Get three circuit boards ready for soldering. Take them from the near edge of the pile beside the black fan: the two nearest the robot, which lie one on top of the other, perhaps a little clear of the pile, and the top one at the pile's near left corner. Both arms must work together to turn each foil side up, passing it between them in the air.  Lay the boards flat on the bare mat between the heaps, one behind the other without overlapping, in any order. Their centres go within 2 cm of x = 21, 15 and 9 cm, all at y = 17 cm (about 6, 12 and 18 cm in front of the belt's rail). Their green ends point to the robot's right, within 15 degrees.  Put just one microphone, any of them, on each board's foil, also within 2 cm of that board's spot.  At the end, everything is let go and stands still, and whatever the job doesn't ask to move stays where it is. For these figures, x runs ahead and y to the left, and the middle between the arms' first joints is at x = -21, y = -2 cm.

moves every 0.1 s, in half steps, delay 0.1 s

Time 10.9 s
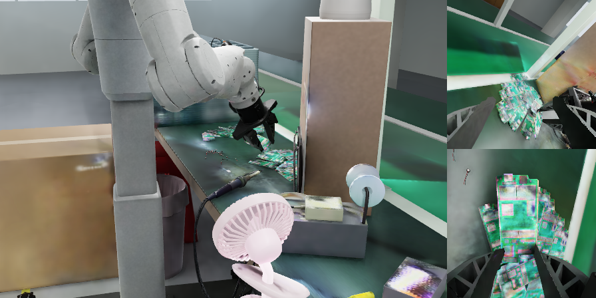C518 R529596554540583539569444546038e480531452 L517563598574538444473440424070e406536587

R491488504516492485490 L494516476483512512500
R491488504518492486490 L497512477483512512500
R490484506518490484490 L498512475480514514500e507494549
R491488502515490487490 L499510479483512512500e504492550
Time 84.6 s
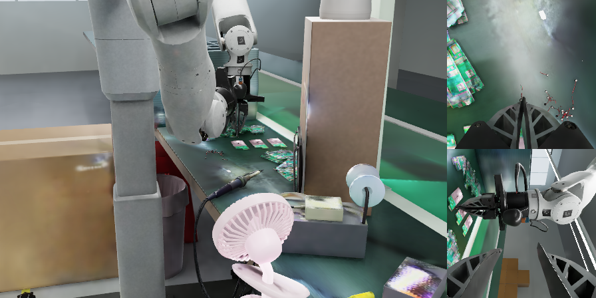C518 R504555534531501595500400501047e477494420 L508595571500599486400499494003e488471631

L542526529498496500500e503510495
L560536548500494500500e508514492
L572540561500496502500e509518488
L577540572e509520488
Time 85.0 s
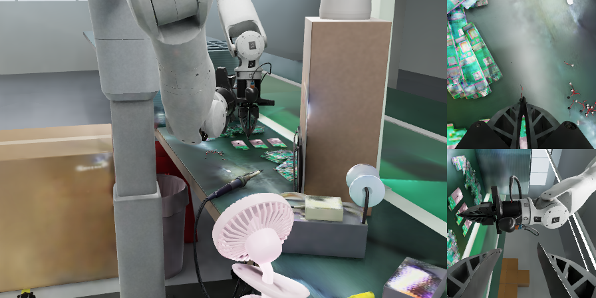C518 R504555534531501595500400501047e477494420 L520601579500599484400499492003e489473630

L579536583e509522488
L571528587e509520488
L561522587502502499500e509518488
L549514578504504499500e507516489
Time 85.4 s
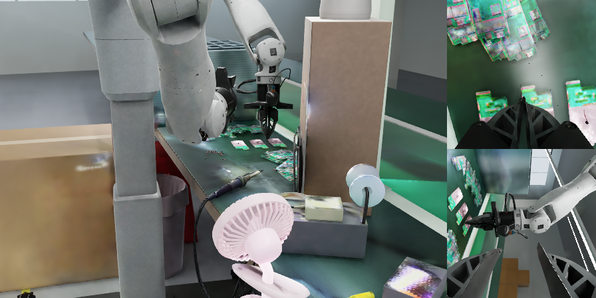C518 R504555534531501595500400501047e477494420 L533605594500599483400499492003e491477628

L534510562506504499500e506514491
L520506536e503510495
L505504514e503506497
hold
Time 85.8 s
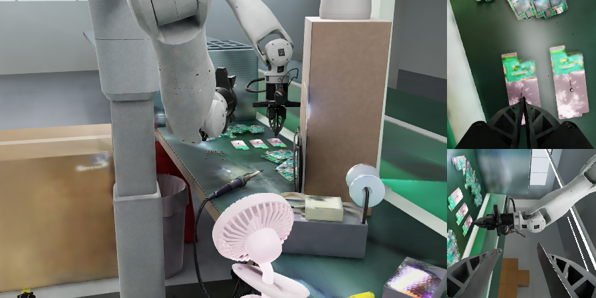C518 R504555534531501595500400501047e477494420 L540607605501599486400500494003e492479626

L497502497
L499502496
L499502496
hold
hold
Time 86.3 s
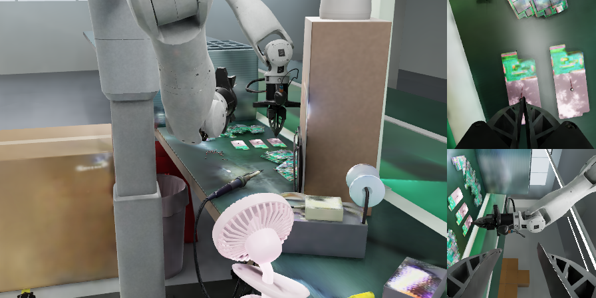C518 R504555534531501595500400501047e477494420 L539607605500599486400500494003e492479626

hold
L498504500
L500510500
L500510500
L500508500
L502504499500500500514
L502502499500500500512
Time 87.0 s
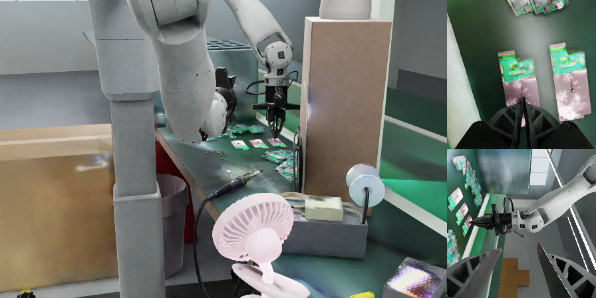C518 R504555534531501595500400501047e477494420 L539609605500599486400499494006e492480626

L500500498498500500508
hold
hold
hold
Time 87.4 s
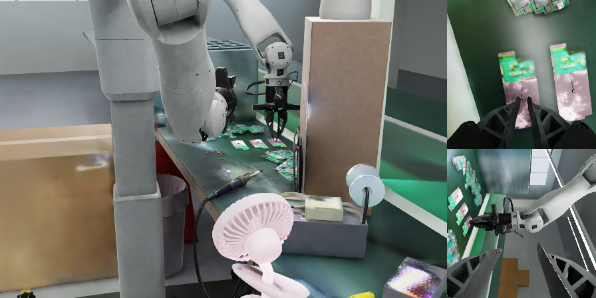C518 R504555534531501595500400501047e477494420 L539609605500599486400499494014e492480626

L500486500
L498474501
L483454504498496500515
L465442508498492500515
L454436509497490497525
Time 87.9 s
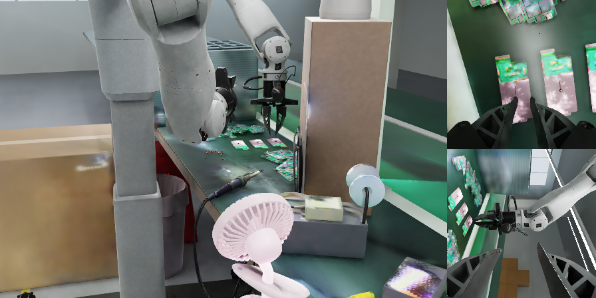C518 R504555534531501595500400501047e477494420 L536603604500599485400499492024e489475629

L455434508495488497517
L451434509494488499525
L453434509495488497517
L474460506497492497510
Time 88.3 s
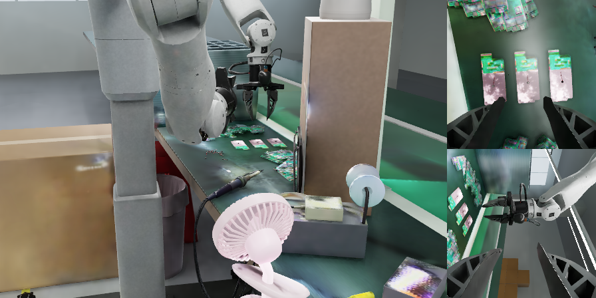C518 R504555534531501595500400501047e477494420 L524590606502598481401499484058e479465639

L495484503
L501496502
hold
hold
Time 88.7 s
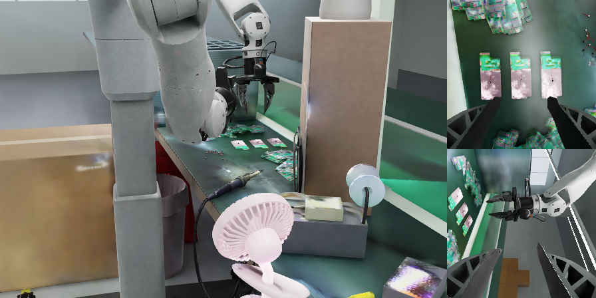C518 R504555534531501595500400501047e477494420 L523588606503598480402500482060e475463641

hold
hold
hold
hold
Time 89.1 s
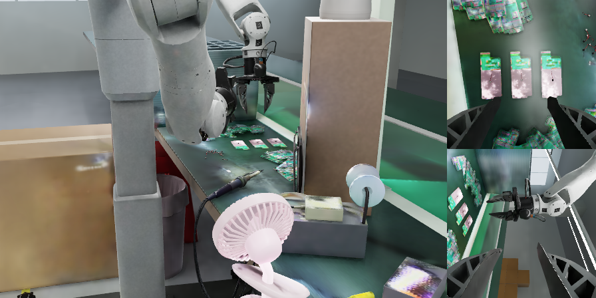C518 R504555534531501595500400501047e477494420 L523588606503598481402500482060e475462641

hold
hold
hold
hold
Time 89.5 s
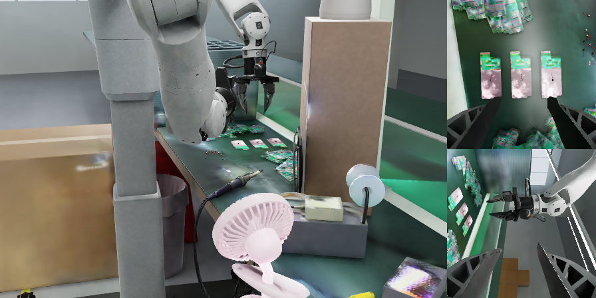C518 R504555534531501595500400501047e477494420 L523588606503598481402500482060e475462641

hold
hold
hold
hold
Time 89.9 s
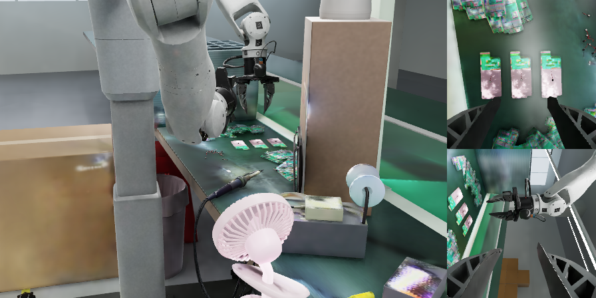C518 R504555534531501595500400501047e477494420 L523588606503598481402500482060e475462641

done
